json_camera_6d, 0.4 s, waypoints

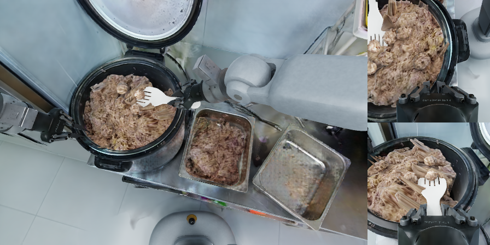R -41 -76 660, -61 5 79, 40 -84 36, 31. L -314 32 621, 31 25 92, -24 96 -18, 16. Camera 876, 0 -40 -91
{"right": {"position": [-0.041, -0.076, 0.660], "rotation": [-0.685, -0.535, -0.493, 0.401, -0.843, 0.359], "gripper": 0.031}, "left": {"position": [-0.314, 0.032, 0.621], "rotation": [0.922, 0.163, -0.351, -0.236, 0.956, -0.177], "gripper": 0.016}}

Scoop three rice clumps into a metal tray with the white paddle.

{"right": {"position": [-0.029, -0.071, 0.653], "rotation": [-0.613, -0.548, -0.569, 0.402, -0.836, 0.372], "gripper": 0.000}, "left": {"position": [-0.309, 0.023, 0.610], "rotation": [0.926, 0.150, -0.345, -0.221, 0.959, -0.176], "gripper": 0.016}}
